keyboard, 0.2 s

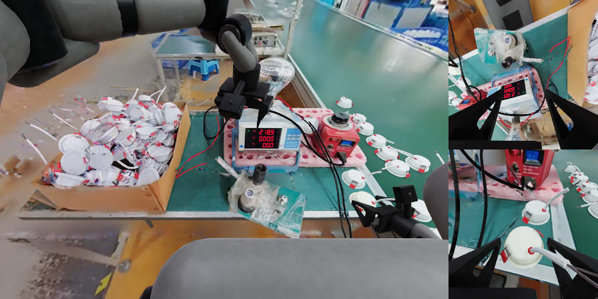R 453 533 287, -18 44 88, 98 0 19, 84. L 46 281 381, 0 100 -1, -93 1 36, 79. Base. Camera 556, 0 72 70, 100 0 0

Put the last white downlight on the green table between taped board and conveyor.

R> r2 s1
